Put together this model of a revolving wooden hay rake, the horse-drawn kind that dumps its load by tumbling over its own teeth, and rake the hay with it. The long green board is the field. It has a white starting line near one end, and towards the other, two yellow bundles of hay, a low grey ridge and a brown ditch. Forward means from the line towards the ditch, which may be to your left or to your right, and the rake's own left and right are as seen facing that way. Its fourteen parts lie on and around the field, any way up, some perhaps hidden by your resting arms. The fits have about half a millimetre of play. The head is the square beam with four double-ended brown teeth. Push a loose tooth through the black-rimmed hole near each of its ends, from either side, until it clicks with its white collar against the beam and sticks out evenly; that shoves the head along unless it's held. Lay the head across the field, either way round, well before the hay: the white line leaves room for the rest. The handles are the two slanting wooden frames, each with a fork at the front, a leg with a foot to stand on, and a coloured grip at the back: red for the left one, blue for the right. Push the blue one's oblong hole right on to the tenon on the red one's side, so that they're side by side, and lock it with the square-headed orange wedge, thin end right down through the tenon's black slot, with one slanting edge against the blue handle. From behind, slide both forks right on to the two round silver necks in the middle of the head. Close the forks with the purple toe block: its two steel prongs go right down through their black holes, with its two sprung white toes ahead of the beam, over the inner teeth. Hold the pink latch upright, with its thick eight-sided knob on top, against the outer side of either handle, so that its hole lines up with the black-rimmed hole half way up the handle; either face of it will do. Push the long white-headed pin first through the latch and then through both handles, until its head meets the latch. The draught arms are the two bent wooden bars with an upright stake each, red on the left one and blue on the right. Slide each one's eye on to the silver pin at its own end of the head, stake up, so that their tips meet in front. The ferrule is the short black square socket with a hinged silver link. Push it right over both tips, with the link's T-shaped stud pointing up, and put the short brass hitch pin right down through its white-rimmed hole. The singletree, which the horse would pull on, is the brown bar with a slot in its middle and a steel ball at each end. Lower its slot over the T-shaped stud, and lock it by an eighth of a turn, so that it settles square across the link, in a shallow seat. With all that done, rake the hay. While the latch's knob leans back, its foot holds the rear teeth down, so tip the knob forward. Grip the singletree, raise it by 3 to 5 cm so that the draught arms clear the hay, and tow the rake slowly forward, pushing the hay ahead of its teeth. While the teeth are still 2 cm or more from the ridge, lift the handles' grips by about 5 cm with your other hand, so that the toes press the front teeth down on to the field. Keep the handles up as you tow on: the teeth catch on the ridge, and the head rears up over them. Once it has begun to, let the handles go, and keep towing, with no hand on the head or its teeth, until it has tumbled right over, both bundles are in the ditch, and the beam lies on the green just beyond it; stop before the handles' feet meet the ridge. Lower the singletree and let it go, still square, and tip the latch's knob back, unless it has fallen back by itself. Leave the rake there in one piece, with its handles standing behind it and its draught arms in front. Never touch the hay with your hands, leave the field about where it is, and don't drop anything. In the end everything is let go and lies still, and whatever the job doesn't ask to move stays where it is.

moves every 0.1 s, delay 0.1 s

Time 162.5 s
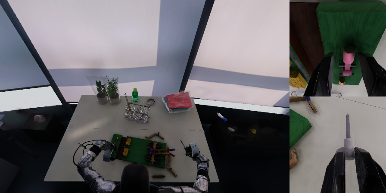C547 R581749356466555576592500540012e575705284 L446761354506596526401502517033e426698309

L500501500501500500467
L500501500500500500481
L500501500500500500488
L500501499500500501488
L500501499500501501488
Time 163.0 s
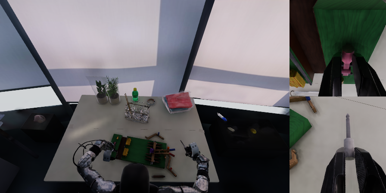C547 R581749356466555576592501540012e575705284 L446761355506596527401502517013e426698309

L507488497498497496490
L513474495496493492490
L526472493493489487490
L535476493493487483490
L540483492490487482490
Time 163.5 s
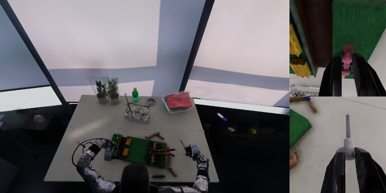C547 R581749356466555576592501540012e575705284 L450756352510597522401508509013e426696309

L544482493490487481490
L545482493488488482490
L542484492487487483490
L543485492486488483490
L541485493485488484490
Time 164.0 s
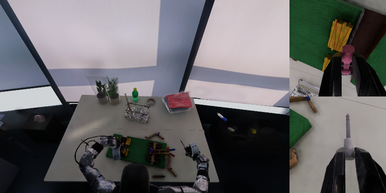C547 R581749356466555576592501540012e575705284 L467750348529595509406530487013e428696312

L542485493484489484490
L541485493484489484490
L540486493483489485490
L539486493483490486490
L538487493482490486490
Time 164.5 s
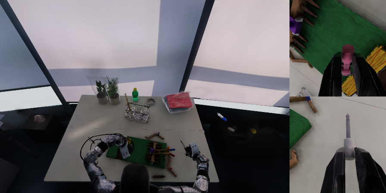C547 R581749356466555576592501540012e575705284 L484746345547588493417542465013e433698316

L537488493482489486490
L538488492481489486490
L538487492482489487490
L539486492482489487490
L538486493482489487490
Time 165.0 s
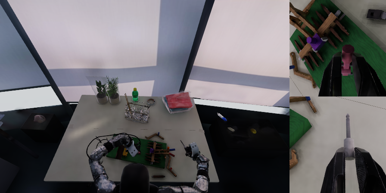C547 R581749356466555576592501540013e575705284 L499743341563575479431542441013e438702319

L539486492481490487490
L538485492481489487490
L537486493482489487490
L537487493482488488490
L538488493482489488490
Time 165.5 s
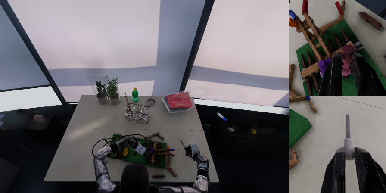C547 R581749356466555576592501540013e575705284 L514741337577557472447532421013e444706321

L537489494482488488490
L535491496482488488490
L532493499483487489490
L522493501488491492490
L519494502489492493490
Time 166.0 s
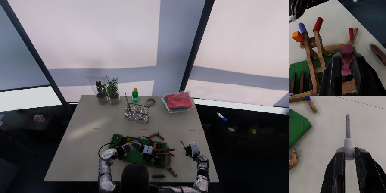C547 R581749356466555576592501540013e575705284 L529740334588539474465516408013e450713321

L518495502490492494490
L518496501489491493490
L512494501493494495490
L509495504495496496490
L508495505497498496490
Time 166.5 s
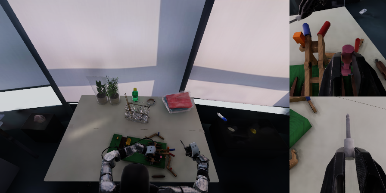C547 R581749356466555576592501540013e575705284 L534741335593531479477505403013e453717320

L507496507496497496490
L507496506497498496490
L507496506496498496490
L507496506497498496490
L505495503498499497490
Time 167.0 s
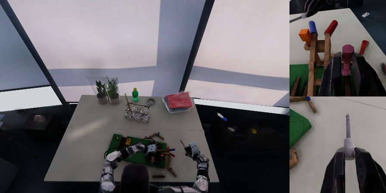C547 R581749356466555576592501540013e575705284 L537743337594528482481501402013e456718320

L503493502499499497490
L502492499
L503492499
L503493498
L502493499
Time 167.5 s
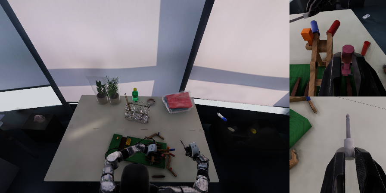C547 R581749356466555576592501540013e575705284 L537743338595527483482500402014e457719320

L502494499
L502495499
L501498500
hold
hold
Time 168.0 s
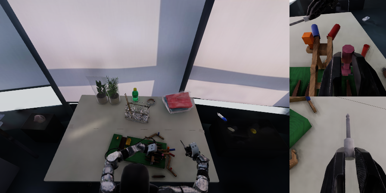C547 R581749356466555576592501540013e575706283 L538741338595525482482500402014e457719320

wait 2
R494502494505502506490
R488505488509505511490
R482502482513507516490
R478494483516508517490
R477487479516510517490
R475483476515511517490
